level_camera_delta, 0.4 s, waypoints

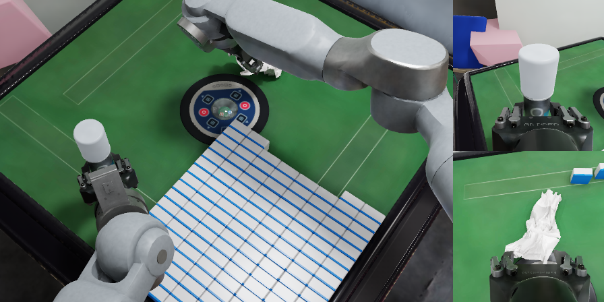R 42 922 772, 24 90 35, 72 8 -69, 70. L -227 841 479, -35 53 77, 91 0 41, 44. Camera 987, 0 86 51, 100 0 0

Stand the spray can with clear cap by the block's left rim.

R493445461500479500478 L486476484501500500483
